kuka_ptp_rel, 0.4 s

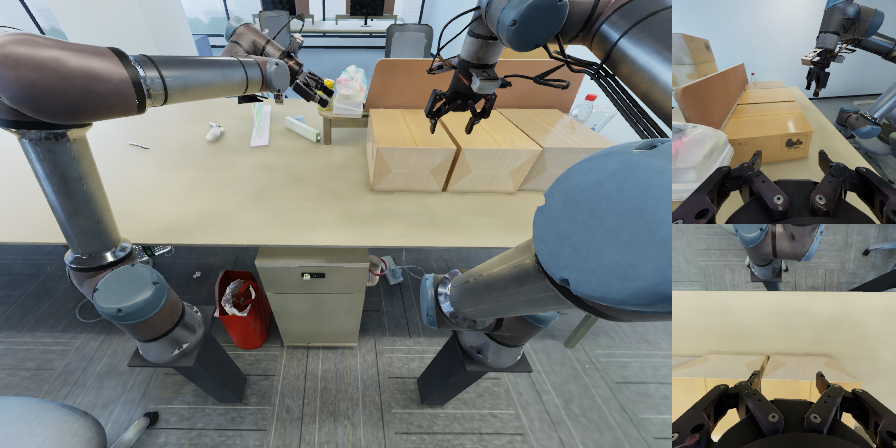R joints 86 -112 99 -86 -89 -3, 369 -307 232, 16 0 -99, 2 100 0, 87. L joints 59 -75 84 -129 -142 -125, 538 10 255, -14 -83 -53, -99 16 0, 88. Camera -278 -18 514, 72 1 -69, 1 -100 0

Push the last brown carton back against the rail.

R: PTP_REL {A1 -0.02, A2 0.10, A3 -0.89, A4 0.79, A5 0.00, A6 -0.02}
R: GRIP(87.6)
